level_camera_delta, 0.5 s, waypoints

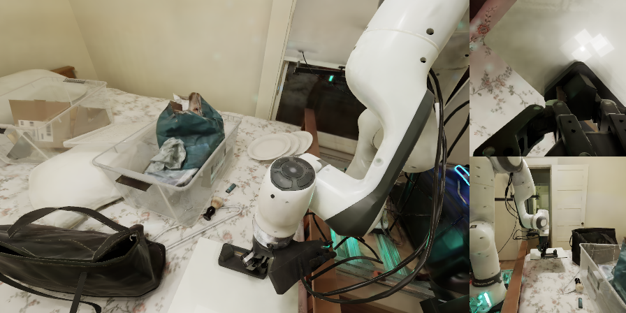R 110 544 212, 2 100 0, -86 1 -51, 26. Camera 692, 5 64 77, 100 -7 0

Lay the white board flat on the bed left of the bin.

R476565463497501500474
